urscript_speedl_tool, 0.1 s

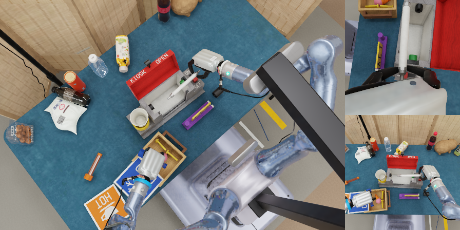R 99 1054 400, -29 91 -30, -72 0 69, 15, tips -2 82 128, 0 121 134, -11 89 83, -29 88 79, -49 93 78. L -66 1166 59, 6 99 12, 48 -14 86, 21, tips 8 72 133, 10 117 139, 16 85 84, 33 86 78, 51 92 73. Camera 1292, 1 98 22, 100 -1 0

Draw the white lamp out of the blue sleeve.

speedl(in_tool([0.000, 0.000, 0.000, 0.00, 0.00, 0.00]), a=5) # right
rq_move(255) # right
set_thumb([0.000, 0.000, 0.000]) # right
set_index([0.000, 0.000, 0.000]) # right
set_middle([0.000, 0.000, 0.000]) # right
set_ring([0.000, 0.000, 0.000]) # right
set_little([0.000, 0.000, 0.000]) # right
speedl(in_tool([-0.012, -0.007, 0.101, -0.03, 0.01, 0.05]), a=5) # left
rq_move(255) # left
set_thumb([0.000, 0.000, 0.000]) # left
set_index([0.000, 0.000, 0.000]) # left
set_middle([0.000, 0.000, 0.000]) # left
set_ring([0.000, 0.000, 0.000]) # left
set_little([0.000, 0.000, 0.000]) # left
